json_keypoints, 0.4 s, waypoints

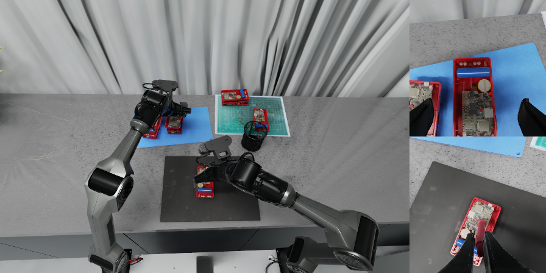R 232 -26 160, 51 27 -82, 39 -92 -6, 6. L 499 125 129, 63 -10 -77, -14 -99 2, 80. Camera -95 18 821, 56 -2 -83, -1 -100 2
{"right": {"points": [171.3, -58.7, 257.6, 227.0, -13.7, 160.4, 237.3, -37.8, 158.7]}, "left": {"points": [422.4, 137.6, 220.9, 491.7, 75.8, 130.0, 505.4, 174.5, 128.0]}}

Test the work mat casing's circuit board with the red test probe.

{"right": {"points": [173.0, -62.6, 237.0, 231.1, -25.4, 138.3, 238.8, -43.8, 137.9]}, "left": {"points": [422.2, 137.6, 220.8, 491.6, 75.5, 130.0, 505.5, 174.9, 128.1]}}
